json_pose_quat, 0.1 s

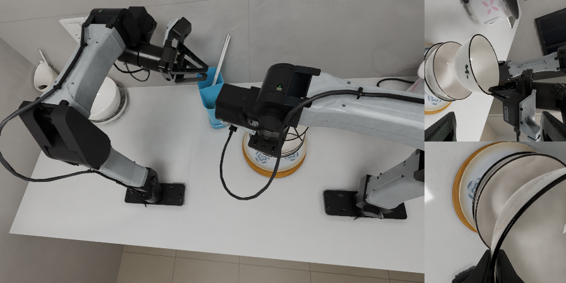R 120 -47 206, 23 -3 -97, 90 -37 22, 6. L 242 113 313, -13 -94 -32, -39 -25 89, 65. Camera -114 -9 727, 39 18 -90, 8 -98 -16
{"right": {"position": [0.120, -0.047, 0.206], "rotation": [0.076, 0.823, 0.555, 0.088], "gripper": 0.006}, "left": {"position": [0.242, 0.113, 0.313], "rotation": [0.580, 0.787, -0.202, 0.065], "gripper": 0.065}}

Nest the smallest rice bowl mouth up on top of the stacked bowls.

{"right": {"position": [0.128, -0.054, 0.197], "rotation": [0.123, 0.812, 0.563, 0.093], "gripper": 0.000}, "left": {"position": [0.237, 0.115, 0.303], "rotation": [0.567, 0.800, -0.190, 0.043]}}
